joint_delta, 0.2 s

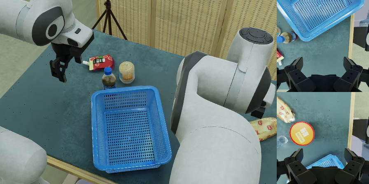R joints 1 -40 -1 -153 0 113 46, 335 -252 319, 1 1 -100, -100 2 -1, 85. L joints -1 -41 0 -152 1 112 45, 336 251 327, 2 1 -100, -100 1 -2, 85. Camera -225 -236 1062, 59 26 -77, 40 -91 0

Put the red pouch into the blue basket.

L503518501505501514495500
